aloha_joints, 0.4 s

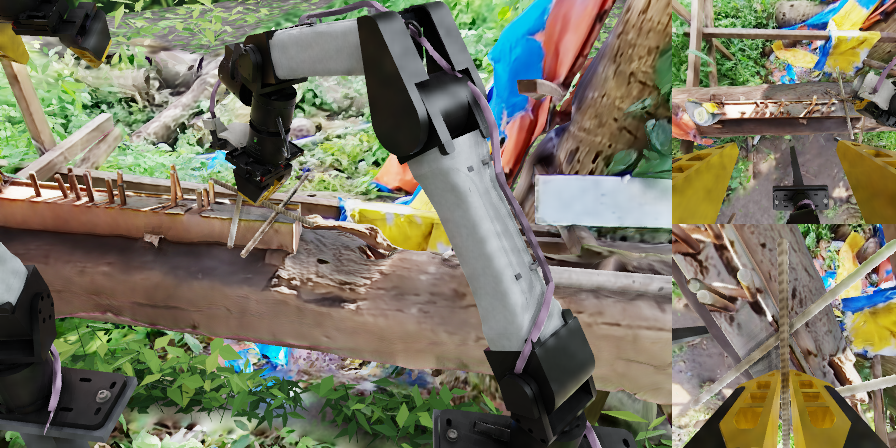R joints 47 131 115 -60 -4 -14, 338 95 84, 12 24 -96, 88 -48 -1, 8. L joints 12 78 98 -83 6 11, 279 322 311, 47 0 -88, -1 -100 -1, 94. Camera -340 -114 516, 82 11 -57, 13 -99 0
[0.210, 1.355, 1.712, -1.450, 0.097, 0.196, 1.00, 0.815, 2.282, 2.011, -1.041, -0.074, -0.248, 0.08]

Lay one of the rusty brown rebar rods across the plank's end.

[0.210, 1.355, 1.712, -1.450, 0.097, 0.196, 1.00, 0.825, 2.277, 2.087, -1.118, -0.043, -0.126, 0.00]
